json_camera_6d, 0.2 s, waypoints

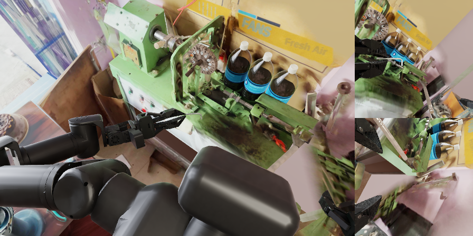R 511 231 744, 19 -42 89, 97 20 -11, 95. L 19 -10 864, 93 -26 28, 17 93 32, 5. Camera 1067, 0 -49 -87
{"right": {"position": [0.511, 0.231, 0.744], "rotation": [0.133, -0.887, -0.443, 0.973, 0.201, -0.112], "gripper": 0.095}, "left": {"position": [0.019, -0.010, 0.864], "rotation": [0.341, 0.253, -0.905, 0.165, 0.932, 0.323], "gripper": 0.005}}

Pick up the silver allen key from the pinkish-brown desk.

{"right": {"position": [0.511, 0.231, 0.744], "rotation": [0.133, -0.887, -0.443, 0.973, 0.201, -0.112], "gripper": 0.095}, "left": {"position": [0.075, 0.031, 0.819], "rotation": [0.169, 0.460, -0.872, -0.052, 0.887, 0.458], "gripper": 0.000}}
